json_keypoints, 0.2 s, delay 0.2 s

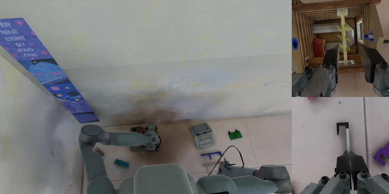R 9 -468 20, -26 1 -97, 2 100 0, 3. L 378 -20 171, 28 -5 -96, -12 -99 2, 27. Camera 64 36 1572, 41 -3 -91, -8 -100 -1
{"right": {"points": [39.9, -469.2, 136.2, 8.5, -479.7, 20.3, 8.9, -456.5, 20.4]}, "left": {"points": [345.1, -13.5, 286.1, 375.3, -42.9, 171.3, 381.0, 3.7, 170.5]}}

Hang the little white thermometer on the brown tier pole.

{"right": {"points": [58.1, -468.2, 181.9, 27.8, -463.1, 65.5, 29.8, -443.3, 67.6]}, "left": {"points": [310.9, 1.0, 300.3, 340.1, -44.4, 190.6, 355.2, 0.2, 186.3]}}
